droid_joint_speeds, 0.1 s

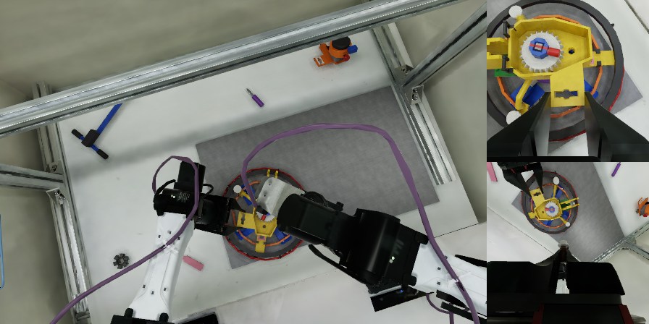R joints 52 99 118 -88 10 0, 221 -64 287, 36 17 -92, 74 -65 18, 12. L joints -24 106 77 -63 27 -84, 254 80 103, -20 -40 -89, -88 48 -2, 38. Camera 233 70 956, 18 -5 -98, -28 -96 0

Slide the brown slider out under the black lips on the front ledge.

[0.20, 0.05, -0.08, 0.02, 0.09, -0.51, 1.00, 0.00, 0.00, 0.00, 0.00, 0.00, 0.00, 1.00]
